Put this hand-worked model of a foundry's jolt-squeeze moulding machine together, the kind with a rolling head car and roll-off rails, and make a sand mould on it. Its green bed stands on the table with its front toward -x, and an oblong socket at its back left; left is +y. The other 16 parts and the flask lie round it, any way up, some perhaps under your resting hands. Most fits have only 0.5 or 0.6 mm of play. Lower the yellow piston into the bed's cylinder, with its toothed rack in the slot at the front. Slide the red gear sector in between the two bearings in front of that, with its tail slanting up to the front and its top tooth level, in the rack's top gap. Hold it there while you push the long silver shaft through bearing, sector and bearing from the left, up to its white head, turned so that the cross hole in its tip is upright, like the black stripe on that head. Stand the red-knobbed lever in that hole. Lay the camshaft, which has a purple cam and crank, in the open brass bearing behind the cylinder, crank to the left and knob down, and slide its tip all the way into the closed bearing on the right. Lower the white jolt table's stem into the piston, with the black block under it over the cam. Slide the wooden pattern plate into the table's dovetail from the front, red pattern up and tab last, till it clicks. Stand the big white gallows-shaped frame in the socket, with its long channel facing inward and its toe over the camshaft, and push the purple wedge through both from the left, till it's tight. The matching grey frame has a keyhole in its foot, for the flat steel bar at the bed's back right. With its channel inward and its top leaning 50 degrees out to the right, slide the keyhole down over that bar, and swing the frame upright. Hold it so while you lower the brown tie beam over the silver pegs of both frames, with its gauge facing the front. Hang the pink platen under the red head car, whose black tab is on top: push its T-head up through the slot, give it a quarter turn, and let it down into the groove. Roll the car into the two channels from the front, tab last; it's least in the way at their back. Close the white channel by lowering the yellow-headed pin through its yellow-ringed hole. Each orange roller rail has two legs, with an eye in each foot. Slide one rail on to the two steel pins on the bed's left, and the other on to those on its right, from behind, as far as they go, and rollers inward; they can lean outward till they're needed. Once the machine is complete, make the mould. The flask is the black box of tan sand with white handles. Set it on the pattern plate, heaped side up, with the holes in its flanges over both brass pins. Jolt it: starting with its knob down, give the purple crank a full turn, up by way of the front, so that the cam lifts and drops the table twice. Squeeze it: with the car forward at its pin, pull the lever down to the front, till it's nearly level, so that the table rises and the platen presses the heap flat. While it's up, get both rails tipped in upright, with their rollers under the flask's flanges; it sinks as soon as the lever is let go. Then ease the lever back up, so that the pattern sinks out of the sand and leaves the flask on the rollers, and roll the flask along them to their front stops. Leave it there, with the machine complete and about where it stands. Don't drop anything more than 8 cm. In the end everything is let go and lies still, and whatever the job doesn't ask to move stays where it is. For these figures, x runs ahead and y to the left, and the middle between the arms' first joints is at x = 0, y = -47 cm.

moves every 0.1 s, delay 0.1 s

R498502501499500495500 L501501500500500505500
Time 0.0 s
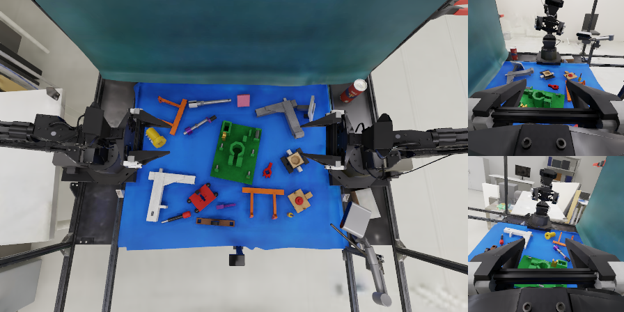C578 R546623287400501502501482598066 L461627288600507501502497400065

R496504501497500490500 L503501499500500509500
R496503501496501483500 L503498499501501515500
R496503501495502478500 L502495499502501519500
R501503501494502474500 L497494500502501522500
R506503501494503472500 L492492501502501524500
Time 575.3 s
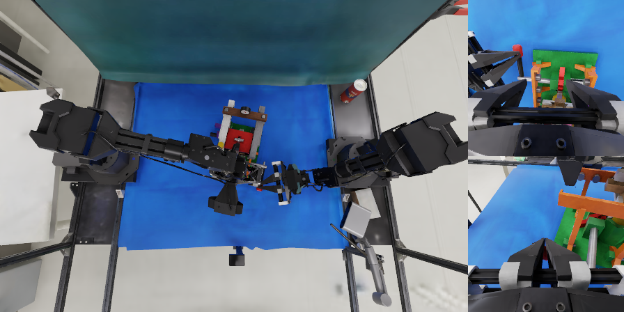C578 R525684260408536488487500599000 L507664268516599497403517520064

R501501501 L497493502
L497494502
L498495502
L497496502
L498497502
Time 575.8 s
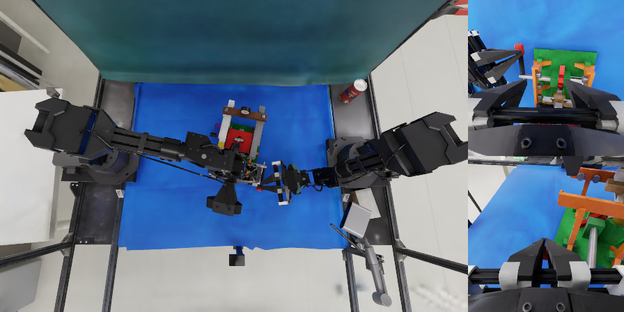C578 R525684260408537488487500599000 L507664268517599497403517520064

L499499502
hold
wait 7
R501496502
R501492503
R500487505
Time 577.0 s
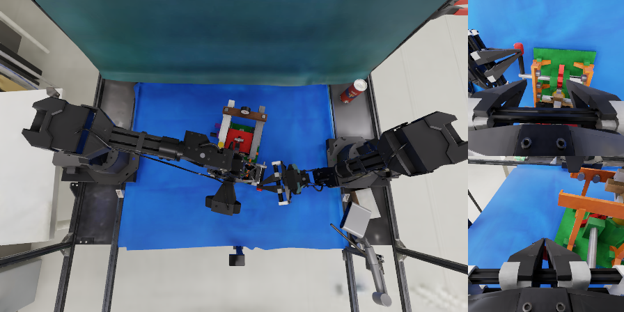C578 R525683260408537487487501599000 L507663269517599497403517520064

R502486509
R501483513
R500481516
R500480518
R501482520
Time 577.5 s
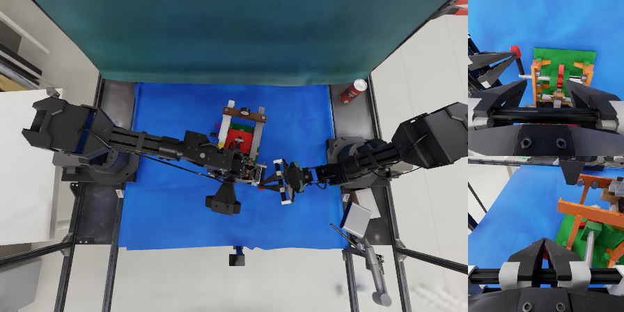C578 R526679261409539485484501599000 L507663269517599497403517520064

R500483520
R501485520
R501486520
R501486520
R501489521
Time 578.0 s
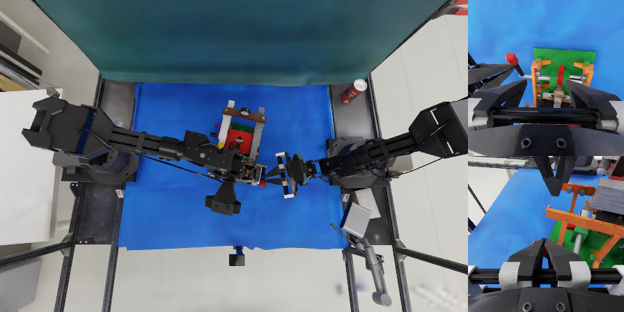C578 R527673267409539485484500599000 L507663269517599497403517520064

R502489520
R502490521
R502490522
R501491524
R502492524
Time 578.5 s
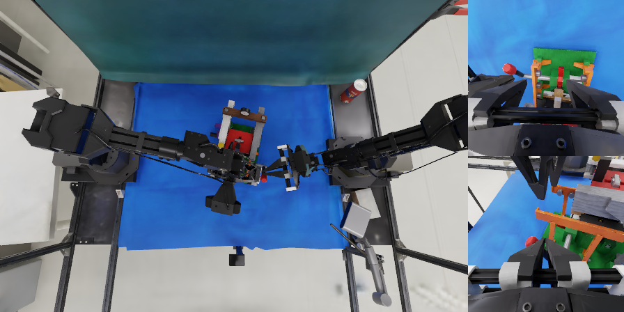C578 R529671273409539485484500599000 L507663269517599497403517520064

R503494525
R502495523
R502496519
R501495516
R501496515
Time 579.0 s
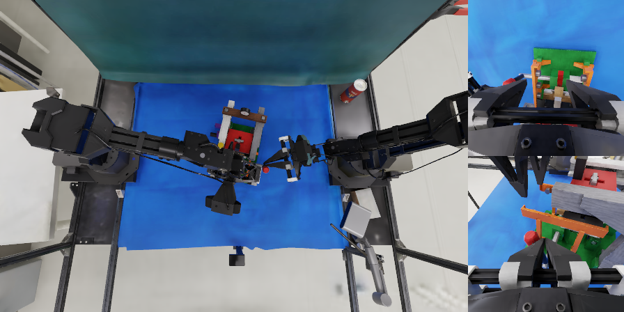C578 R530671279409539486485500599000 L507663269517599497403517520064

R501497515
R500497514
R501497514
R501497514
R501498513
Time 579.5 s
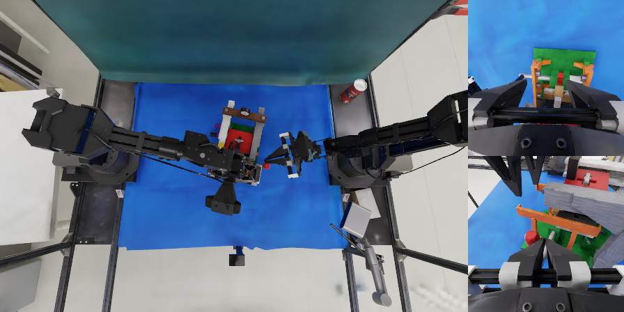C578 R530671282409538485484500599000 L507663269517599497403517520064

R500497510
R499497508
R500498508
R500498508
R500498508
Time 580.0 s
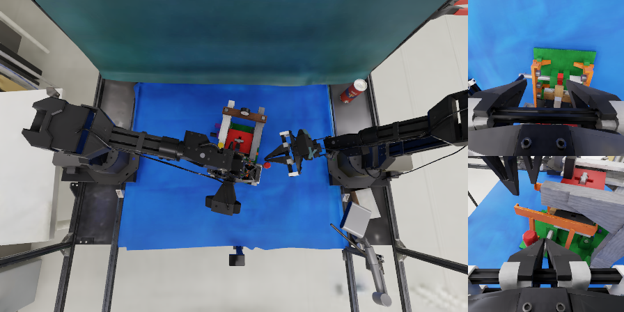C578 R531671283409538486484500599000 L507663269517599497403517520064

R499498505
R500499503
R500499502
hold
hold
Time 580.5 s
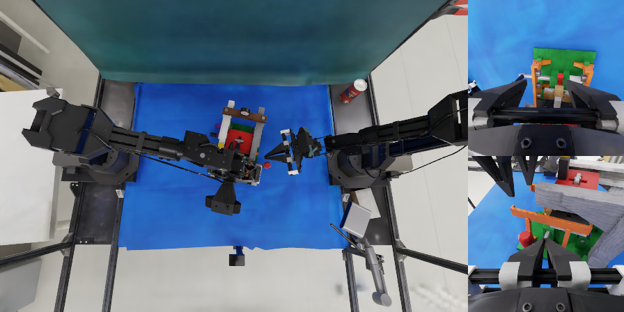C578 R531670285408537487486500599000 L507663269517599497403517520064

hold
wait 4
R506497502 L500496501501490500464
R512495503 L500493503501480501464
R520491505 L499491504502470501478
R525489506 L499489503503464500500
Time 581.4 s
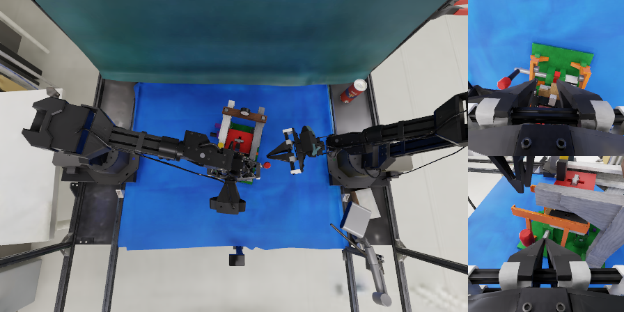C578 R534668286408536487486500599000 L506662271515599502401515496029

R514479518506506498500 L499494501504464499500
R500469529512512497500 L498499500505466498500
R494460530512515495500 L499502500505469498500
R492452526509515495500 L499504501505470498500
R499449514504512494500 L500506501505471497500
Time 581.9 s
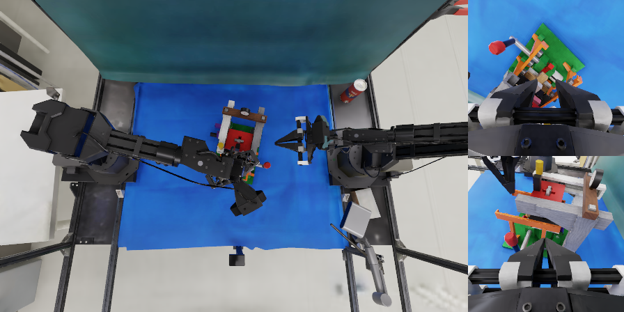C578 R537655297410542508503488599000 L505660273513598515420520444029

R505448505500509493500 L499507502505471496500
R515448491496504492500 L500507501505472495500
R522449481492500491500 L499508501505472495500
R525455474490496492500 L499509502506471494500
R526462472491494492500 L499509502506471493500
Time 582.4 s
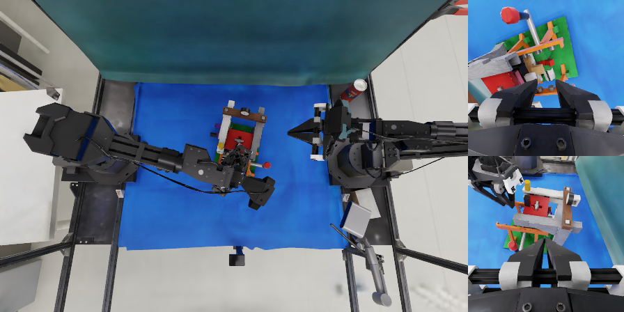C578 R544637295416552513510491599000 L504661275512596525453528416029

R520472477494493494500 L498509502507470492500
R515479482496494496500 L498509502507469491500
R507486489498496498500 L498508503508470490500
R501491493 L498509502508472490500
R497494496 L498508502507474489500
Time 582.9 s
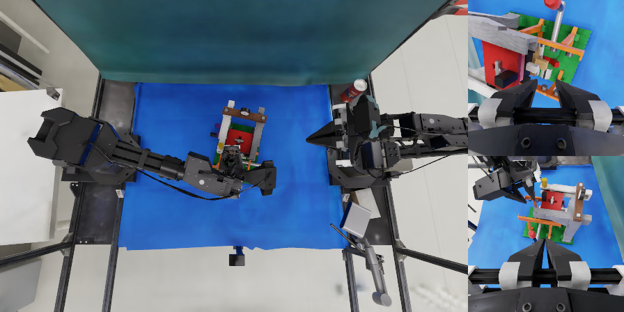C578 R552628288419559503503499600000 L504662276511592538506537407029

R496494498 L499508502507475489500
R496493498 L499508503507476488500
R497496498 L499508503507477488500
R498499498 L499507502507478488500
L499507502508479488500
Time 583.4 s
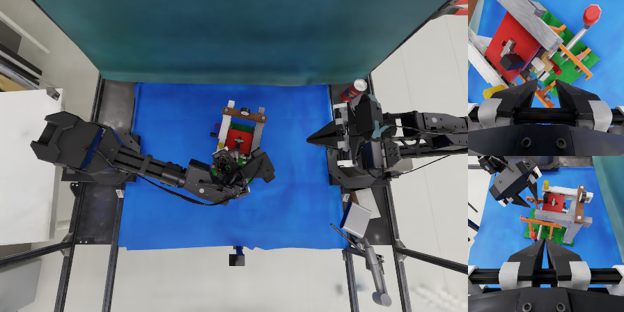C578 R552627287419559502502498600000 L504663278511587548551536422029

L499506502508479487500
L499505502507480486500
L500504502507480485500
L499505502507480485500
L500504501507481484500
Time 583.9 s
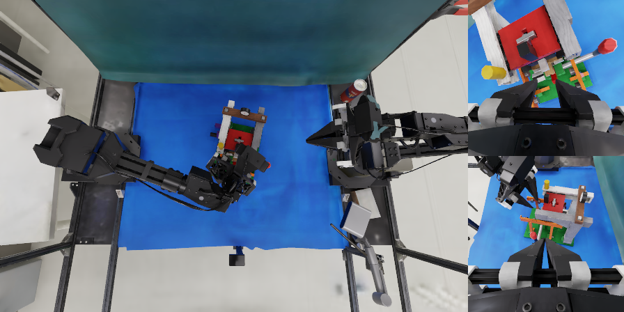C578 R551627287419559502501498600000 L504662279513581558583523450029

L500504501507482484500
L500504501507485486500
L499505500507487488500
L499504500506491491500
L499505500505494495500
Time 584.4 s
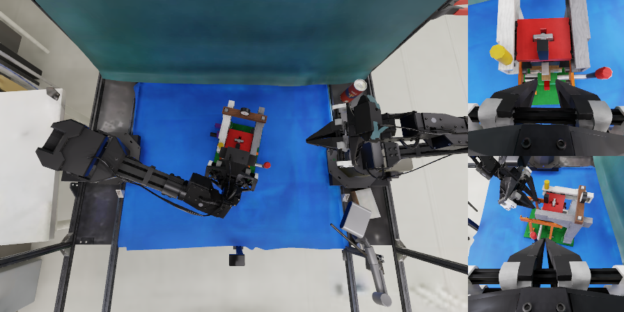C578 R551627287419559502501498600000 L505662280515574565597502476029

L500505499504498498500
L499505500504500500500
L500504499503501501500
L499504499503501501500
L499505499503501501500
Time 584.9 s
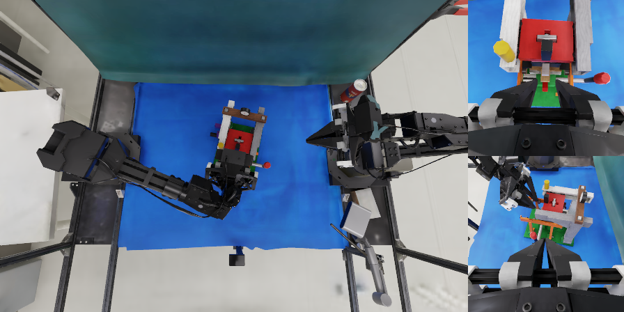C578 R551627287419559502501498600000 L505662280515572567598498481029

L499504499
L500502498
hold
hold
hold
